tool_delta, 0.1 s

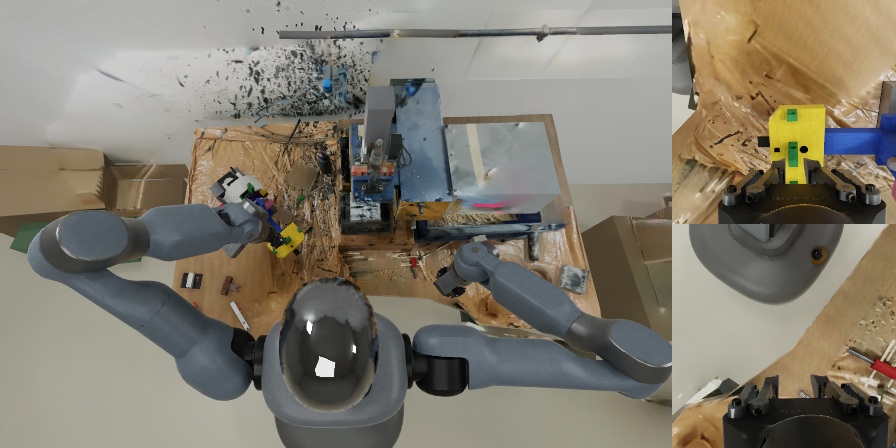R 323 1207 237, -2 100 -4, -56 2 83, 34. L -181 1120 380, 22 96 19, -68 1 73, 20. Camera 1283, -1 93 36, 100 1 0

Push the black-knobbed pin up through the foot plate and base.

R490498499500493490499 L500500500500500500501
